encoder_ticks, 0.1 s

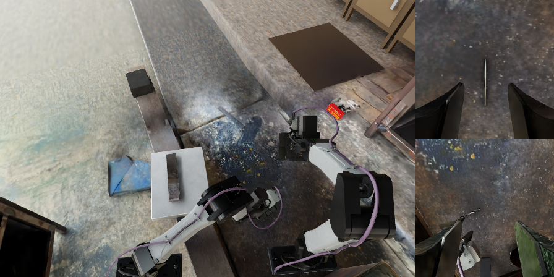R joints -5 89 53 -19 0 0, 354 -282 461, 55 -6 -83, -9 -100 1, 60. L joints -61 159 75 44 5 4, 240 -209 192, 29 -71 -64, -93 -38 0, 49. Camera -90 47 1266, 56 -2 -83, -6 -100 -2
1986,3066,2646,1828,2052,2048,60,1351,3860,2907,2547,2109,2097,49

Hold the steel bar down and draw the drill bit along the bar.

done
